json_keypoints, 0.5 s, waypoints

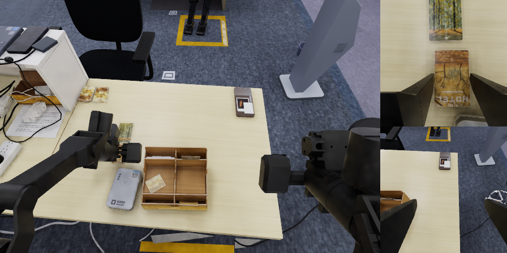R 355 -250 304, 76 -1 -65, 0 -100 1, 86. L 502 211 32, 43 0 -90, -2 -100 0, 43. Camera 156 -41 696, 57 1 -82, 2 -100 0
{"right": {"points": [263.5, -249.3, 381.7, 355.0, -197.3, 303.5, 354.5, -303.0, 304.1]}, "left": {"points": [450.3, 212.0, 140.2, 501.9, 179.8, 32.0, 502.9, 243.2, 32.2]}}

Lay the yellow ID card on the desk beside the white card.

{"right": {"points": [263.5, -249.4, 381.6, 355.0, -197.3, 303.4, 354.5, -303.0, 303.9]}, "left": {"points": [455.7, 214.7, 131.7, 507.6, 185.7, 23.5, 507.9, 243.5, 23.6]}}
